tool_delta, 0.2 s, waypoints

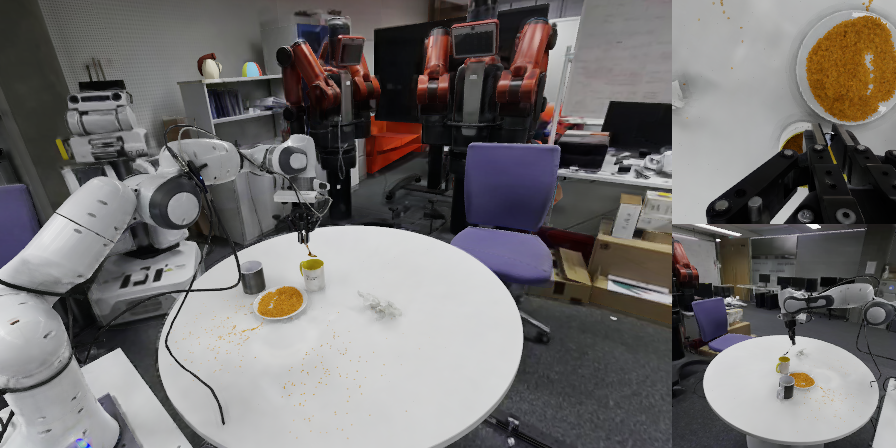R -146 522 1047, -6 97 -23, -97 0 26, 12. Camera 748, -3 41 91, 100 7 0

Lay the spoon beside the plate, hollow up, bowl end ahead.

R516497503501495504488
